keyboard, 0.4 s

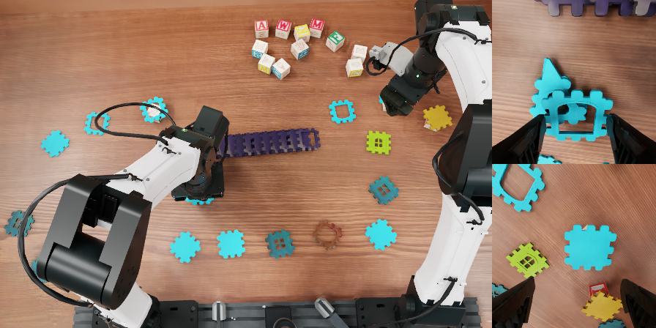R 307 804 407, 0 100 0, 69 1 72, 81. L -122 863 221, -6 100 -3, 99 6 8, 52. Camera 887, -3 95 31, 100 3 0

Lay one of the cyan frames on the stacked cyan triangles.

R> x1 L> x4
